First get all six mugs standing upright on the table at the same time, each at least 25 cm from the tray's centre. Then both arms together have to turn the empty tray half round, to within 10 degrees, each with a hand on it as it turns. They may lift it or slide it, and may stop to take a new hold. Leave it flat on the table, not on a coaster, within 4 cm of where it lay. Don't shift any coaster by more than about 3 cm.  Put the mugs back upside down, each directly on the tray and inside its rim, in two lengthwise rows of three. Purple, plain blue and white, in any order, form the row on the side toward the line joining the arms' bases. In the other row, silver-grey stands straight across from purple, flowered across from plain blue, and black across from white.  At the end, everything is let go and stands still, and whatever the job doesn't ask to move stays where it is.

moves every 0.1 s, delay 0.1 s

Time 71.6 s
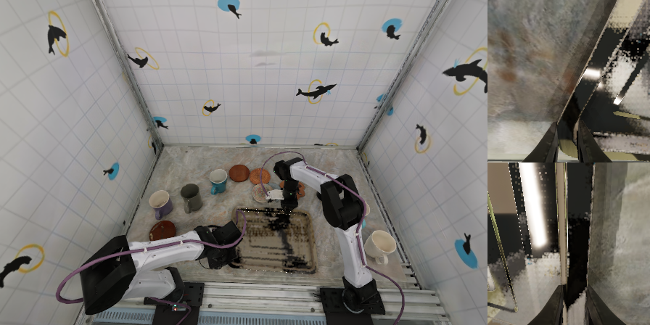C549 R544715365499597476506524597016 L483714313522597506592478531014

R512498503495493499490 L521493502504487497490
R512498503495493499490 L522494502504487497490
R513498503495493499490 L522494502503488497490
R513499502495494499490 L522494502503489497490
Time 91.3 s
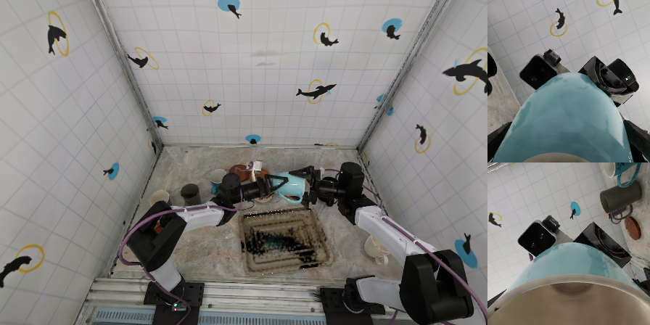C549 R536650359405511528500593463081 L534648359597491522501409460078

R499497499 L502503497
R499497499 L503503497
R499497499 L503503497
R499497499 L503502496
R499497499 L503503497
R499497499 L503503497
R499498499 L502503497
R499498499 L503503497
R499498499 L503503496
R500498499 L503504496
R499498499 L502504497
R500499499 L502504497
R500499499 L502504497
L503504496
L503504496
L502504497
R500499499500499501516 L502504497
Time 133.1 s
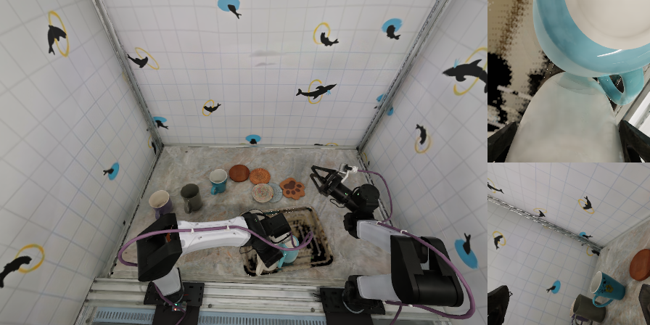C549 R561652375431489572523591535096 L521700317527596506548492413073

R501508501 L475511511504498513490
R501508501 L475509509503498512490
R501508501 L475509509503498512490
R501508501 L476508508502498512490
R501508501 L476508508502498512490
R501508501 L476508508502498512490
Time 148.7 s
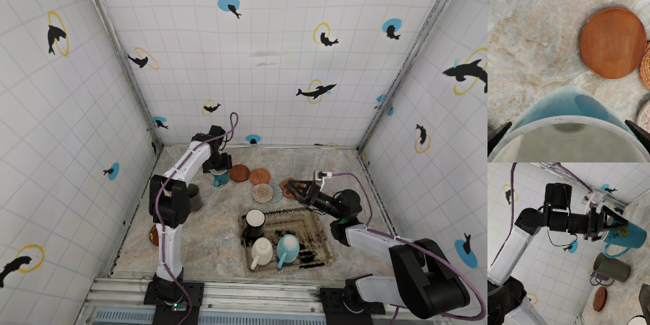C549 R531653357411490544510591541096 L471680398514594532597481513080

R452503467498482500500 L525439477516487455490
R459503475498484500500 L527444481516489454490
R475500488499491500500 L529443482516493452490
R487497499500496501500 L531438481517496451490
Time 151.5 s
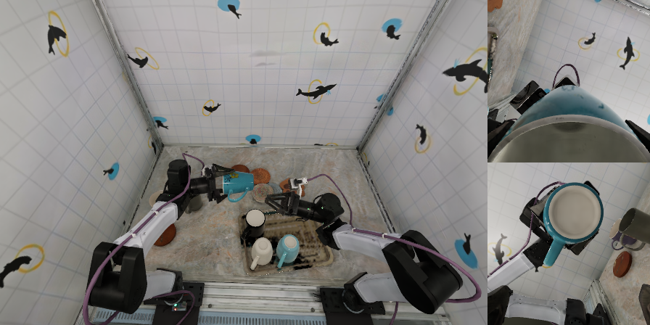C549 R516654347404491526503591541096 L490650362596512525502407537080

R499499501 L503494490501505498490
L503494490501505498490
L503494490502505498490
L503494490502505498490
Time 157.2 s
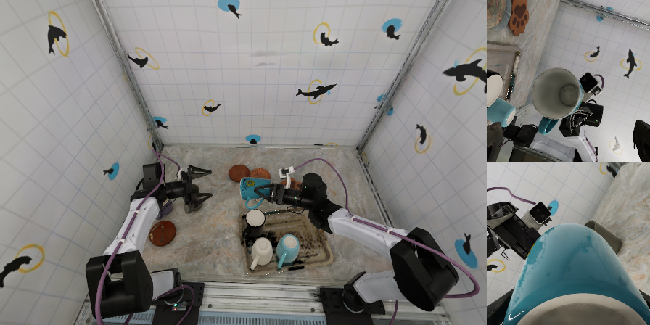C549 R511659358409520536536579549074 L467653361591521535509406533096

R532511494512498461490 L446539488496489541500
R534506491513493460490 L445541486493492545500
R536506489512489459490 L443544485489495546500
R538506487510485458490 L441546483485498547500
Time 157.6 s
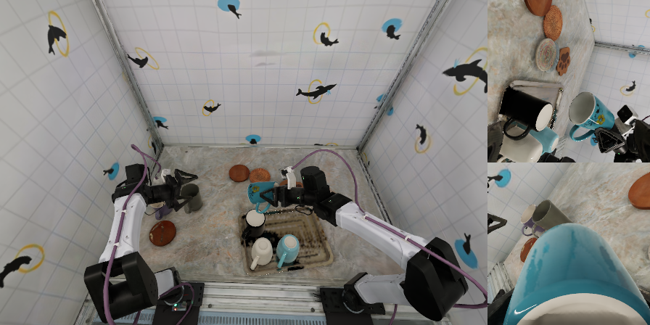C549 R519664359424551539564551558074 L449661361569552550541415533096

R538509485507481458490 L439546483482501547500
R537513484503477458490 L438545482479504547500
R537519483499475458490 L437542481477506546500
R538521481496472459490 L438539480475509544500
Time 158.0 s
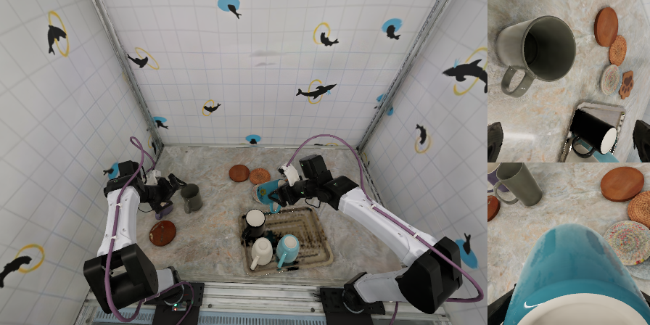C549 R526664359439571535567522571074 L434670361543578546569439539096

R538519480494470461490 L439537479473510543500
R534519483494469465490 L444533480473512538500
R530520486493469468490 L450530480473512534500
R523535482491472474490 L460524482475512527500
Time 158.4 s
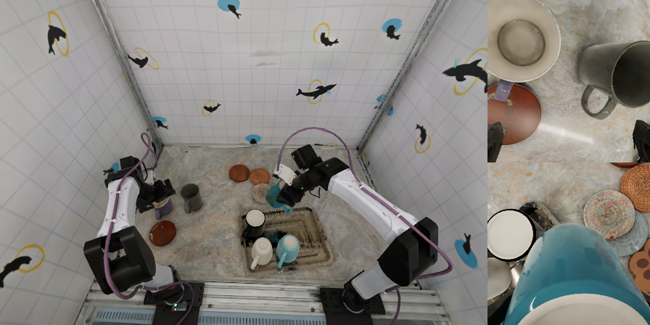C549 R533670361460589523549500587074 L418679360513594530588475541096

R517547480490476478490 L469520483477511521500
R512556469489483484490 L481512485482509515500
R508562462488490488490 L488507485486507510500
R503553463489494493490 L492495500496505507500
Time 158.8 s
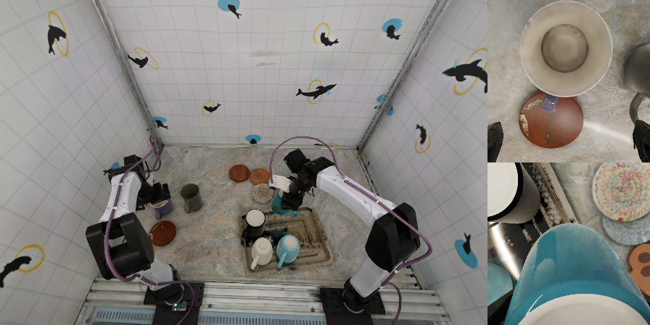C549 R537684359475596512530496595074 L410684360497598519593495537096

R500539472492497496490 L492485515505505507500
R499524482495499498490 L493486514504504506500
R500518485495500499490 L495490509502504505500
R501517483494500498490 L498495501498504504500
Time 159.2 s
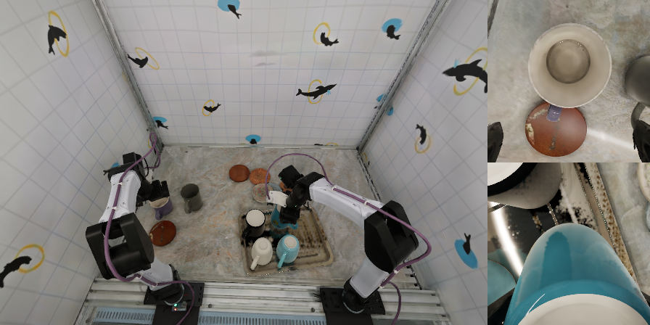C549 R536697353478597508525497597074 L408682363494597524593497536096

R502518482493501498490 L499497498497503503500
R504519479491501497490 L499497497496503503500
R505519477490501496490 L499497497496503503500
R506514478490502496490 L499498497496503503500
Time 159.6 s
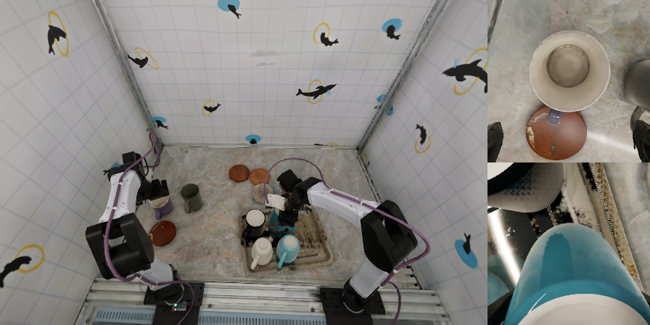C549 R535702353477597509524496597073 L408682364494597525593497536096

R506509479491502497490 L499498497496503503500
R509505484492503495490 L500498497496503503500
R511505488494503493490 L500498497496503503500
R511505487494503493490 L500498497496503503500
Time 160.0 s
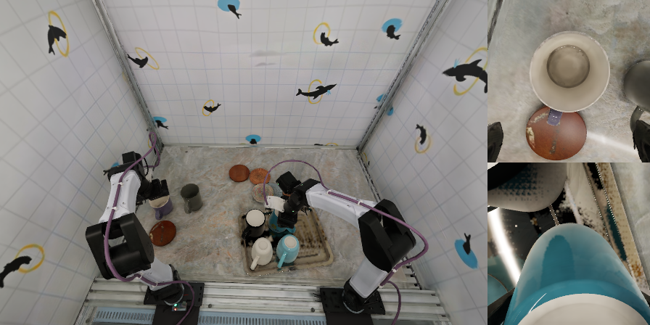C549 R535703352478597509524496597074 L408682364494597525593497536096

R510505487493503494490 L499498496496503503500
R510505486493502494490 L499498496496503503500
R510505486493502495490 L499499496496503502500
R510505486493502495490 L499500495496503502500
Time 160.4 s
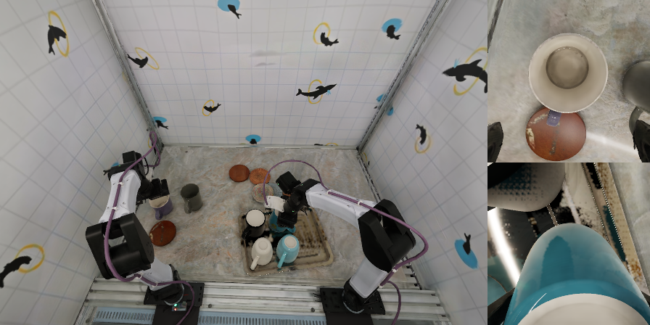C549 R535703352478597510524496597073 L408681364494596526594497535096

R510505486493502495490 L499500495496502502500
R510505486492502494490 L499500495495502502500
R510505486493502495490 L499500495495502502500
R509505486493502495490 L499500495496502502500
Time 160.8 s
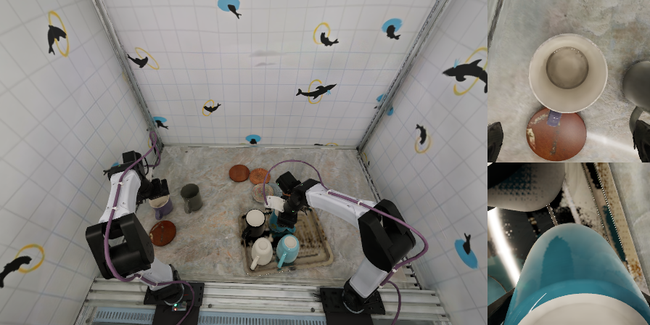C549 R535703352478597510524496597073 L408681365493596526594497534096

R509504486493502495490 L500502494495502502500
R510505486493502495490 L500502493495502502500
R509505486493502495490 L500502494495502502500
R509504486493502495490 L500502494495502502500
R512501485494502496490 L499514498496500501500
R513497483495501497490 L498526502497498501500
R515502482495501496490 L498536502496497500500
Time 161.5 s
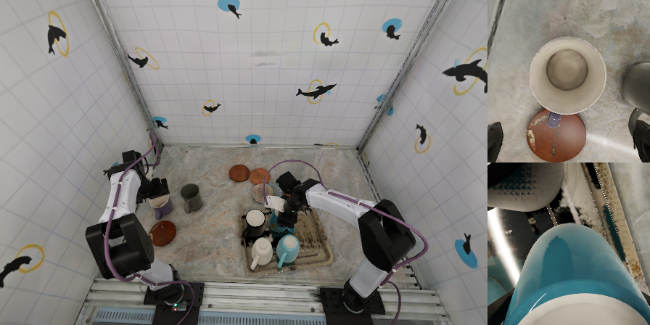C549 R535703352478597510525496597073 L408681365493596527594497534096

R516506480495501496490 L499542500494497499500
R516506480494501496490 L498542503494497500500
R515506480494501495490 L497540504495498500500
R514507480493501495514 L496539506495499501500
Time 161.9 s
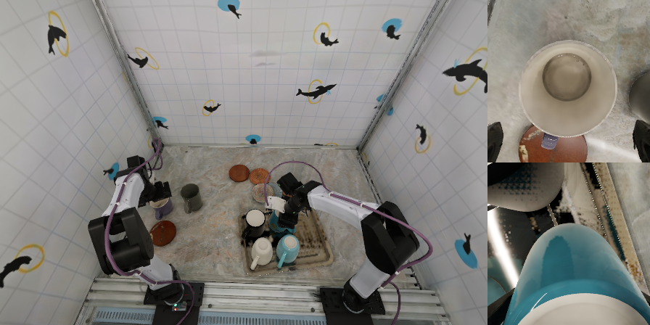C549 R535703352477597512525494597073 L407690367493596526593497536096

R514507480492501495511 L494539506495499501500
R515507481492501494510 L493538508495499501500
R512504482493501495500 L493537508495499500500
R514488477490502495500 L492534508495499500500
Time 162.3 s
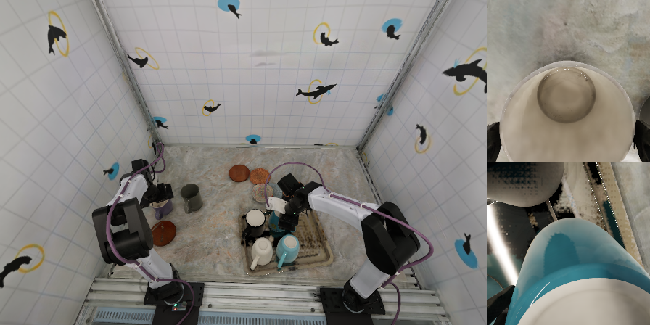C549 R536704352478597513525493597084 L406699372493596526593496537096

R518474473488504496500 L492531507494499500500
R512449479492510504500 L494523503495499501500
R504428486496517512500 L496514500496499501500
R498428488498524521500 L496507498497499501460
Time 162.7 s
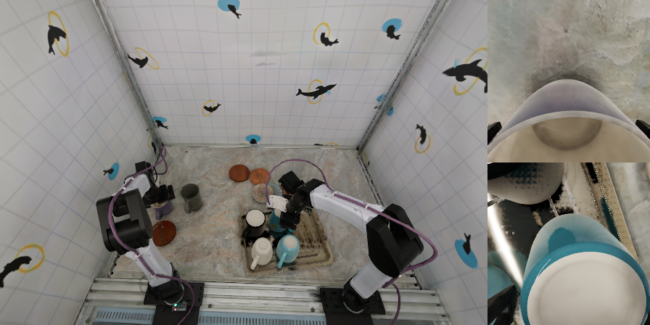C549 R537697352477596514528493596084 L405706375494597525593497537096

R494441485496528527500 L497506496496499501460
R492460480491528531500 L497507495495499501460
R488470481489528535500 L497507495495499501460
R485474485488526538500 L501494487492499500460
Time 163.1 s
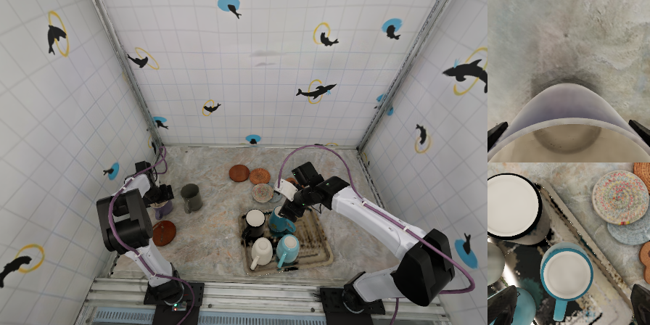C549 R534677352456585530555499583084 L404706375493596526593497537086

R481470488489524541500 L504481480488499499490
R479467491489521544500 L504456480489499499490
R478465492489518546500 L504435484491499500490
R478464492488513547500 L505418493498497500490
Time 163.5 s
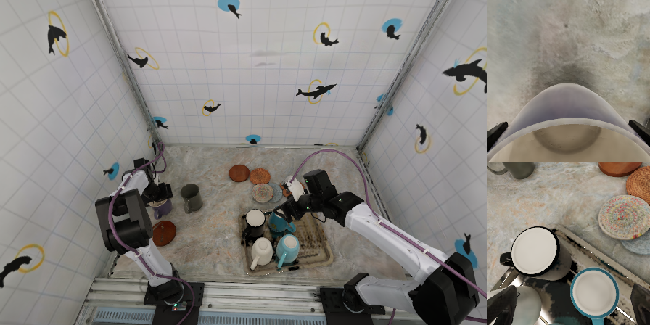C549 R531672351438568539568522570084 L405700374495598520593497537086

R477462493488510548500 L508409497502496499490
R478461492487505547500 L521412497510493494490
R479460491487501546500 L534418495516491489490
R481459490488496544500 L552437488521491480490
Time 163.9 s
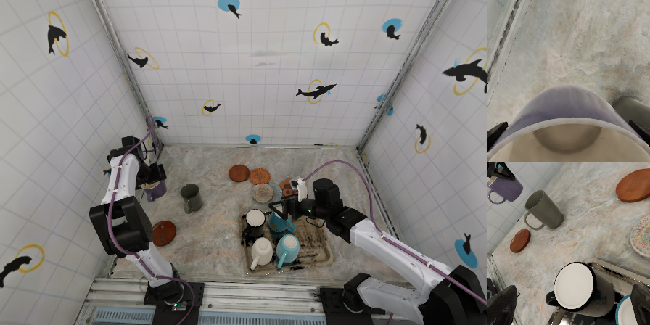C549 R525666351421542544561555557084 L405673379494595532591492541086

R482459489488493541500 L562450486524491474490
R483463489488490537512 L566464486525493469490
R484470490487488533512 L567473490525495466490
R486479490487486528507 L566473498525498464490
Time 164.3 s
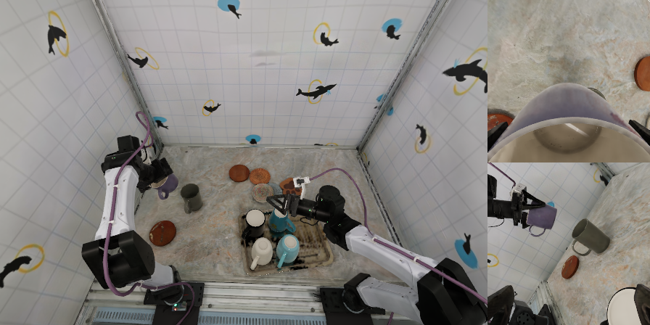C549 R520658350409512540534578552092 L422659372512585551582463543086

R488482490488486524500 L565469503526500462490
R490487491489487518500 L566463504525504461490
R492492492490488513500 L566459503524508460490
R495496492493491508500 L567457501521512459490
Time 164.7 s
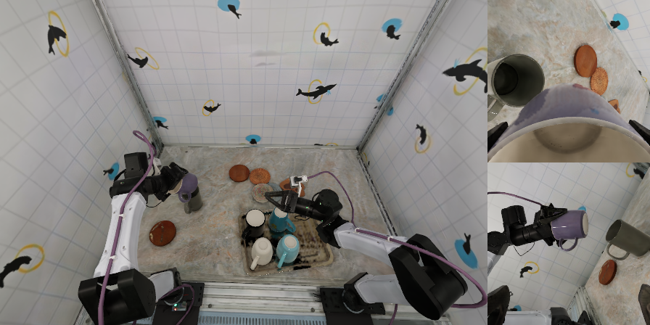C549 R516654350405495532510589545095 L441656368537566565562430536086

R497499493494493504500 L567455499519516459490
R499500493496495502500 L568455496516521461490
R499504494496496500500 L568454493514524462490
R499507496496496499500 L567455490510527465490
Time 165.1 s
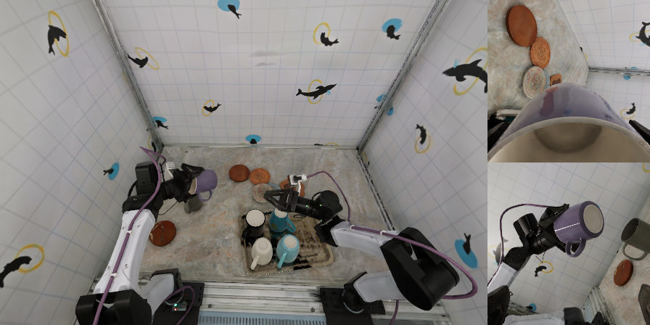C549 R515651349405488528502589545095 L464650366569536562529407522086

R499509496495496498500 L565457487508529468490
R499511496494496497500 L559460487505530473490
R499510497494497497500 L554469489503529477490
R499510497494497497500 L545477492501525483490
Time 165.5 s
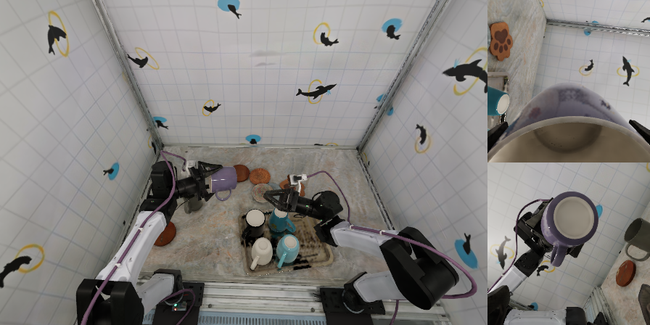C549 R515651349405487527501589545095 L481644362589515543508402518086

R499510497494497497500 L538483493500521487490
R499510497494497497500 L523485495502514492490
R499510497495497497500 L512485497504508495490
R499510497495497497500 L504506498495503498490
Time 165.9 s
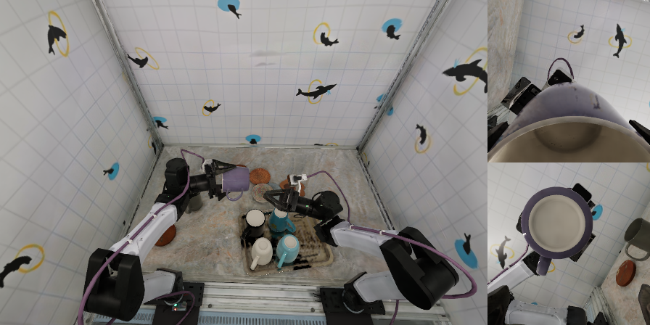C549 R515651349404487527501589545095 L492642360597506524500403523086

R499510498495498497500 L502527498484502501490
R500510499495498497500 L502529499485501502490
R500510499495498497500 L502524499487501502490
R499510499495498497500 L502514500493501501490
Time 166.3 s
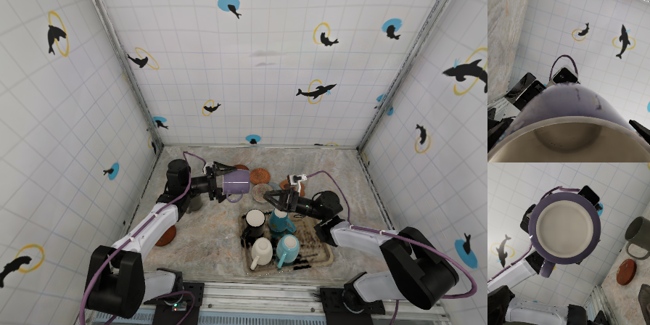C549 R515651349404488526501589545095 L492646360597508522501405532086

R500510499495499497500 L502507500497501500490
R500510499494499497500 L502505500
R500510499494499497500 L502505500
R500510499495499497500 L502505500
R500509499495499498500 L502505500
R500509499495499498500 L502505500
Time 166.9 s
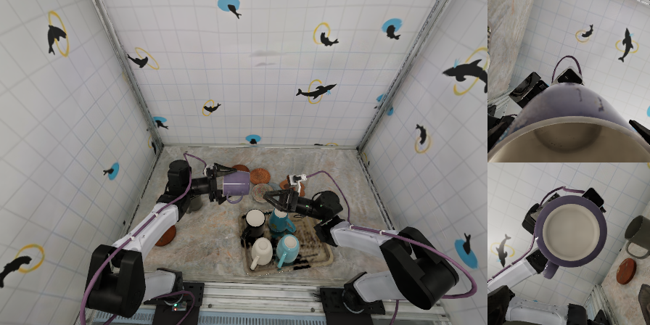C549 R515651348404488526501589545095 L492648360597510522501406535086

R500509499495499498500 L502503500
R500509499495499498500
R500509499495499498500 L501498500
R500509499496499498500 L501498500
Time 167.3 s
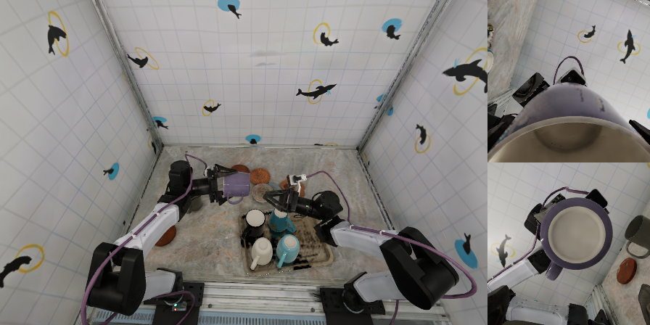C549 R515651348404488526501590544095 L492649360597510522502407537086

R500509499496499497500 L500498500
R500509499496499497500 L500498500
R500509499496499498500 L501497499
R500508499496499498500 L500498500
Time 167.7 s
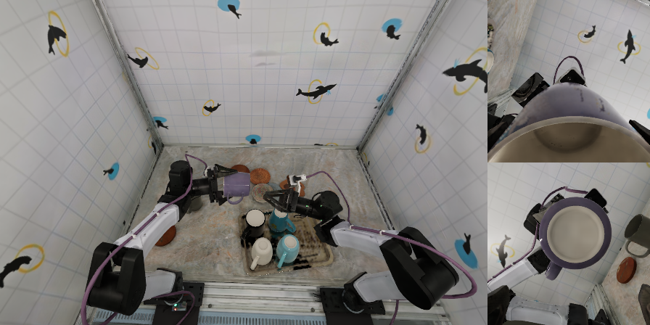C549 R515652348404488526501590544095 L492649360597510522502407537086

R500507499497499498500 L500498500
R500507499497499498500 L500498500
R500507499497499498500 L500498500
R500507499497499498500 L501498500
R500507499497499498500 L500498500
R500507499497499498500 L500498500
R500506500497499498500 L500498500
R500504500 L500498500
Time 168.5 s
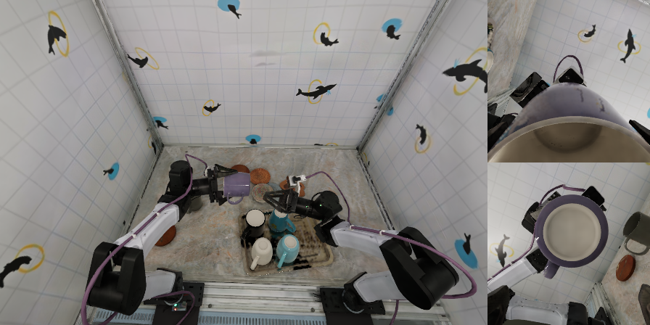C549 R515653348404490526501591542095 L492649360597510521502407537086

R500502500 L500498500
L500498500
hold
hold
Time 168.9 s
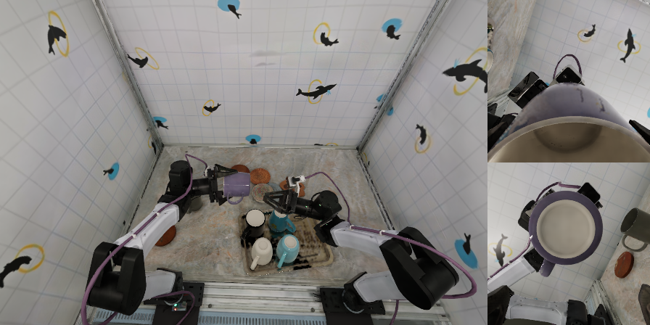C549 R515654348404491525502591541095 L492649360597510521502407537086

hold
R490494509501504500500
R479490518502508501500
R468489519502507500500
R462489519503507500500
R462491517502506499500
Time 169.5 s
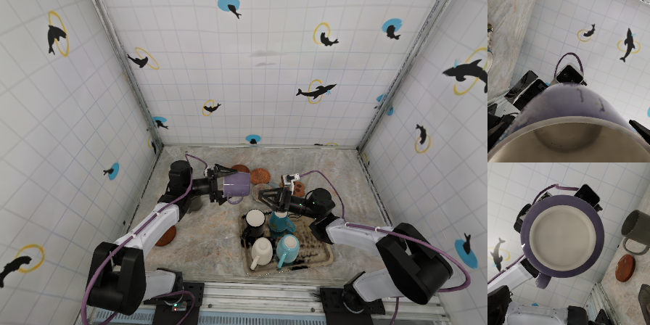C549 R507653351404492527503592539095 L492649360597510521502407536086

R463492517502505499500
R465489521502504499500
R468486524503504500500
R474484526504504501500
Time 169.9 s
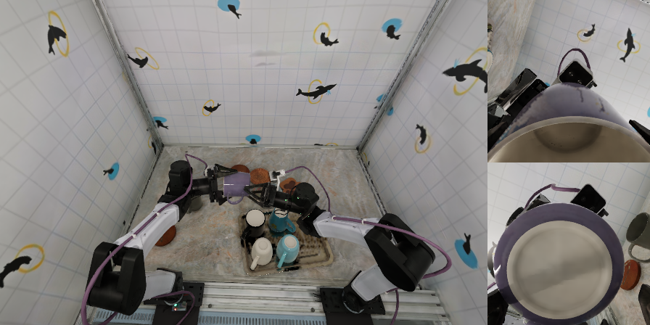C549 R498651354404493527504592538095 L492649360597510521502407536086

R479484526504504501500
R487489519503504500500
R492493513503504500500
R496496508503504500460
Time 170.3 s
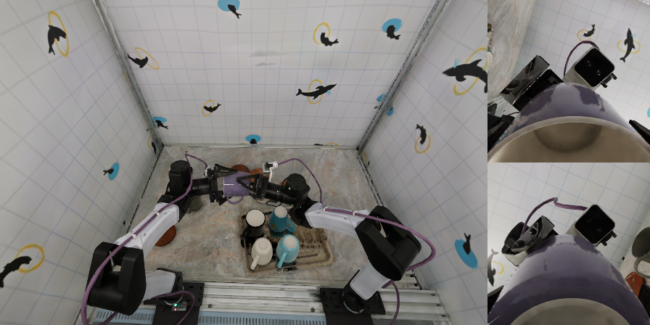C549 R492648360404493527504592539095 L492649360597510521501407536086

R496495507503503500460
R496500507502503499460 L500498499
R496500508502503499460
R496499507502503499460
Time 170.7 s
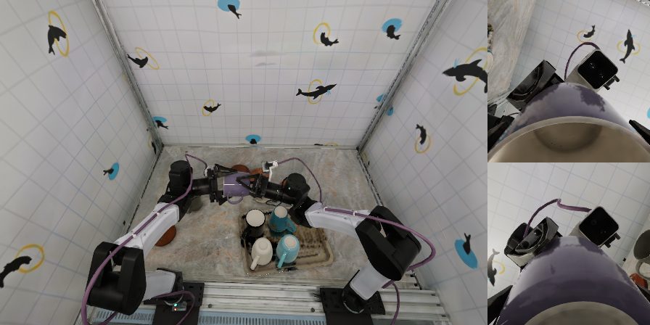C549 R492647360404492527503591540085 L492649360597510522501407537086

R497501502501501500490
R497504496501498500490
R497504497
R497503498
R497504497
R497503497
R497504498
R497503498
R497504498
R497504498
R497504498
R497503497
R497503497
R498503498
R498504498
R498503498 L500499499500500500514
R497503498 L500499499500500500511
R497504498 L501499499500500500510
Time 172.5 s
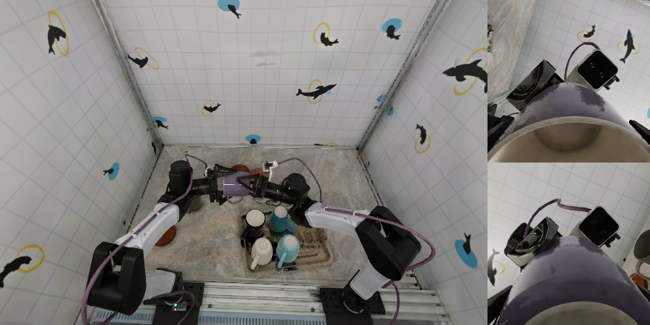C549 R492648360404492527504592540085 L492649359597510521502407536090

R498500499 L500501502
R498500499 L500501503
R498500499 L499501503
R510508501502501497490 L489506499498500503500
R521516502502502494490 L479510495497502505500
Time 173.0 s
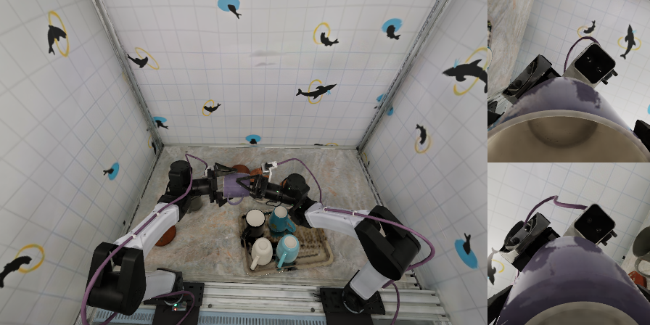C549 R492648359404493526504592540085 L493649358598509519502407536096

R539520497505506486490 L462512499497497507500
R554519493509511480490 L447509506500490508500
R556518486512511473490 L445512507503484514500
R548515482515510471490 L451523501502483519500
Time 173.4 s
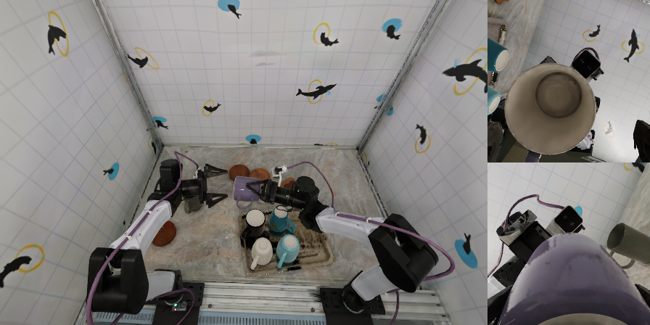C549 R504656358406505532519590540085 L481649360597513522505406535096

R542504483520507471490 L458541494494484527500
R542501484521506470490 L458552495490482534500
R544504486521504468490 L456554495488485541500
R545506486519503466490 L456556491486488545500
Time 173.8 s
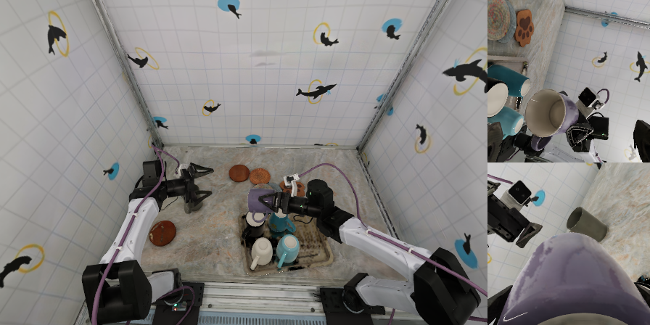C549 R516661350412529538545576547085 L469651361588529538519406527096

R546503485519499464490 L456556489484493548500
R547495485520495464490 L455559488481496549500
R548489484520490463490 L454560487478500549500
R549490482518487463490 L454558484477503550500
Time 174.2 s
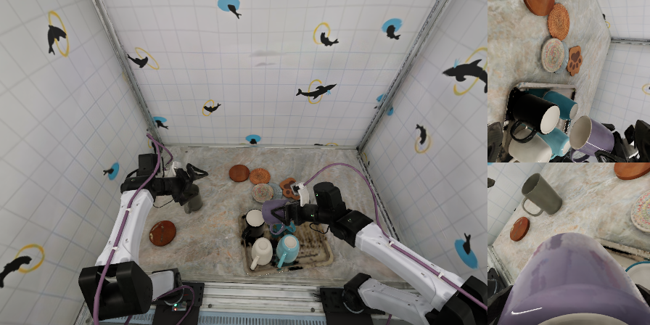C549 R529668344427555540567550555085 L459657363567559545552420529096

R550493480515482462490 L457554481477507550500
R551496478512479462490 L457550479477510549500
R551496477509475463490 L457547478477511548500
R550498476506472464490 L456544479477513547500
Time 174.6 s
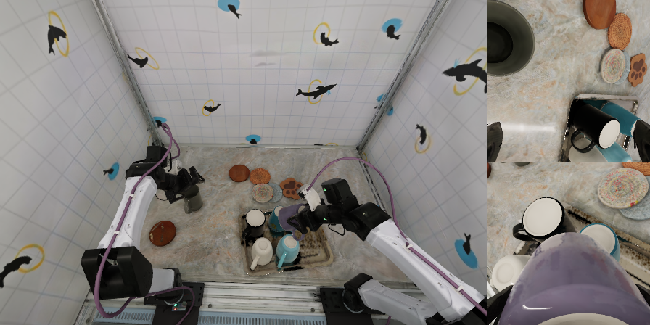C549 R543669338445575535570519569085 L450665364539584537581450530096

R548501478503470466490 L460540478477513544500
R547504479500468468490 L462536479477513541500
R543508485499468472490 L466531479479511535500
R539511492498470476490 L470527479480509530500
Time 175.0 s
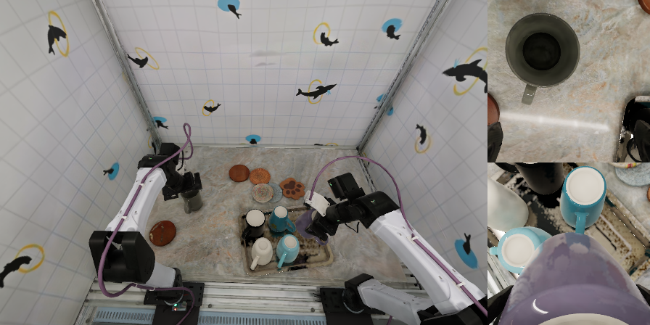C549 R558672333466592521550499587085 L444673365510596525597485519096

R527530491497475482490 L474521479483506523500
R517547490496480487490 L478517479485503518500
R506556486496486492490 L485506493493501511500
R500555488497491495490 L491497506501501507500
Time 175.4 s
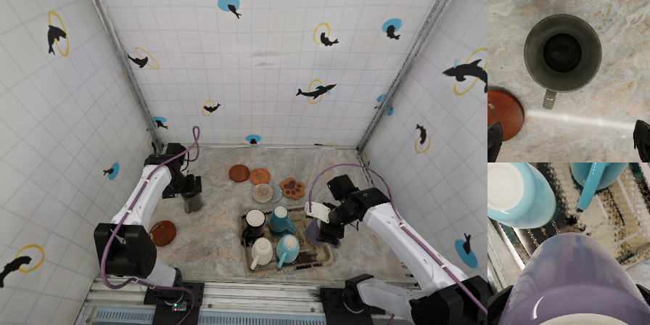C549 R564684330476597509533500594085 L442675365502597523599495515096

R495538497501494498490 L492498504500501507500
R493526503504496499490 L492504499497500507500
R494516506504498500490 L491508493494500507500
R495512505504499500490 L491510490493500507500
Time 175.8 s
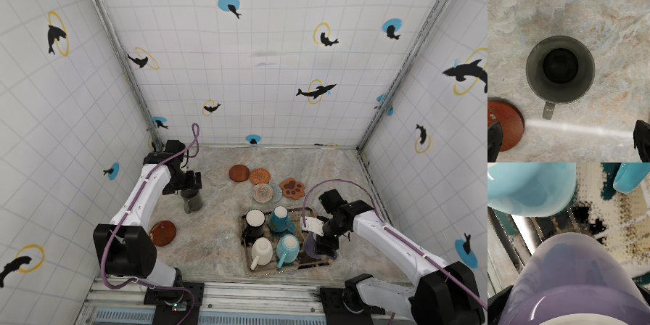C549 R564699326478597503527503596085 L442672368502596529599494515096

R496511503 L491510490493500507500
R496511502 L491510490493500507500
R498512499500501499490 L491510489492500507500
R499512498499501498490 L491510488492500507500
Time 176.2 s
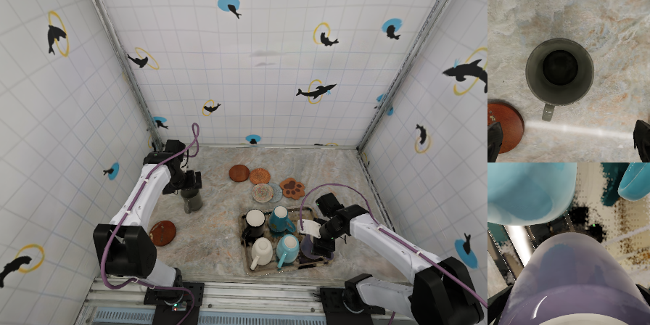C549 R562704326477597505525501597085 L442672369502596530599494514096

R500507498 L491510488492500507500
R500506498 L491510488492500507500
R503505499499501497490 L491510488492500507500
R506504500499501495490 L491510488492500507500
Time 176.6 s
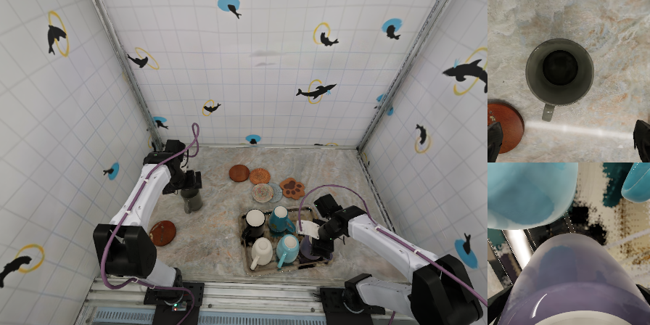C549 R562705326478597505525501597085 L442672369502595530599494514096

R506504499499501495490 L491510488492500507500
R506504499499502495490 L492510489492499506500
R506504499499502496490 L493509492494499505500
R506504499499502496490 L494508493495499504500
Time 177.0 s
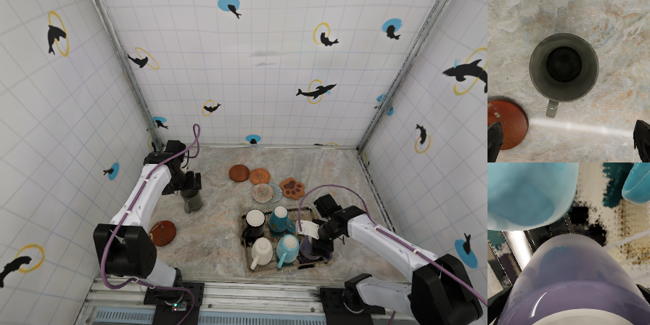C549 R562705326478597505525500597085 L441672368499596527599497514096

R506504499499502496490 L495507494495499504500
R506504499499502496490 L495507494495499503500
R506504499499502496490 L495507494495499503500
R506504499499502496490 L495507495495499503500
